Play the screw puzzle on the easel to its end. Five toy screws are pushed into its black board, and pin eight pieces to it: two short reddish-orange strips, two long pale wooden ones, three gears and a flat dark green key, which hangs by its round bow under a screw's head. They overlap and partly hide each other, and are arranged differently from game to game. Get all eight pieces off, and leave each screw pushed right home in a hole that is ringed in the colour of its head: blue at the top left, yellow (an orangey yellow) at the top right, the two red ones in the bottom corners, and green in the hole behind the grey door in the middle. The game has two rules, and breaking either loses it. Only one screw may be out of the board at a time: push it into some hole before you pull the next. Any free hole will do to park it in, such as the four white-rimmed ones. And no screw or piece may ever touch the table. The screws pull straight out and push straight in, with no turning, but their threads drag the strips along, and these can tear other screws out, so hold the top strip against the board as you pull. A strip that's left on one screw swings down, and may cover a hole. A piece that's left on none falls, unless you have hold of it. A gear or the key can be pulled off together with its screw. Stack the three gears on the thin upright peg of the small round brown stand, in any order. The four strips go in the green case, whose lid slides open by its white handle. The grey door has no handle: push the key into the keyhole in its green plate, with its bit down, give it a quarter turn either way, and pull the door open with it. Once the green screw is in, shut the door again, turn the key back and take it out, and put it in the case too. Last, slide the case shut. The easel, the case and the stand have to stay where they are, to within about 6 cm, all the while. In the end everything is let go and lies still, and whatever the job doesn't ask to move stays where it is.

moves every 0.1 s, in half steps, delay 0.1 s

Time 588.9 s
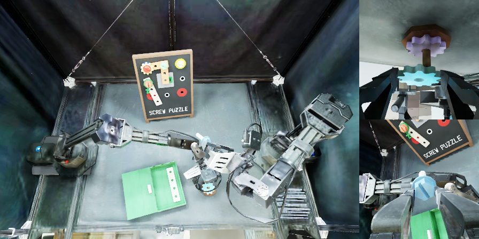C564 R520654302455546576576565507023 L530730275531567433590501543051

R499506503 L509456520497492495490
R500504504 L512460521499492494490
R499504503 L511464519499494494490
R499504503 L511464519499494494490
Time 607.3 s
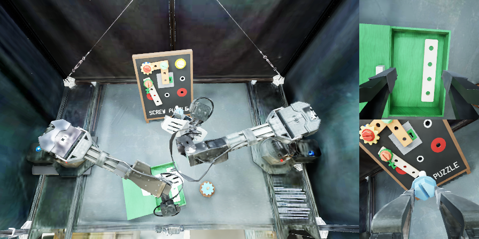C564 R498668336487549586587548486023 L482715285497595530595493530058

R472536543501512493490 L464474538523500503500
R468548553501514490490 L455470543528500505500
R469552559501516490490 L453468543530500504500
R469554556501516490490 L453470543530500504500
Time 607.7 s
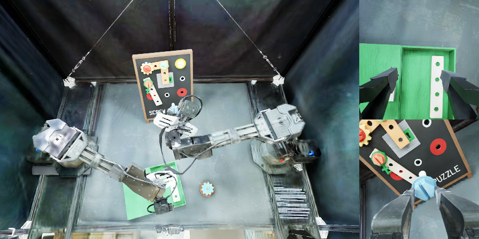C564 R493676343496548588588543480023 L475713290494590543596493527055

R469554552501516490490 L451470543530502504500
R470552553501516490490 L451470548531500506500
R474550556501516493490 L450468546531500506500
R478546556501514493490 L454470544531500506500
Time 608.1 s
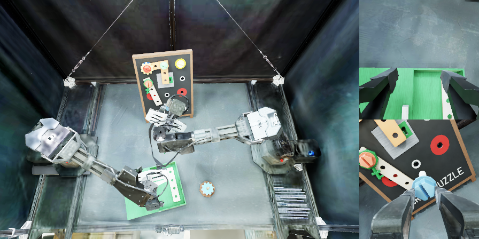C564 R487687352507547588589537473023 L467709296491580559597494524055

R478542556502512495490 L445470549533502506500
R481538556502512495490 L439468555539502508500
R488520539501508497490 L456474541528500505500
R495506532 L457472547531500506500
